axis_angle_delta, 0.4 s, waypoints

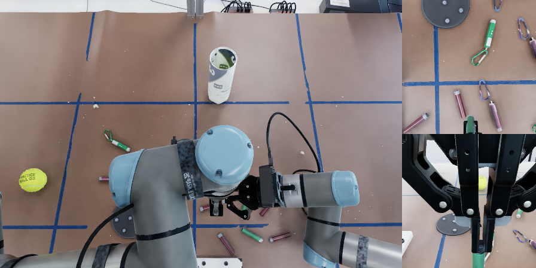R 277 -66 103, 2 90 -43, 100 -2 1, 11. L 279 -57 161, 0 0 -100, 100 -3 0, 8. Camera 186 -20 795, 35 -1 -94, -2 -100 1

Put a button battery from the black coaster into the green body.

right position: 0.0 0.0 0.0; rotation: -0.55 0.30 0.78 0.5; gripper: 0.0
left position: -0.1 0.1 0.0; rotation: 0.31 -0.37 -0.88 0.2; gripper: 0.0
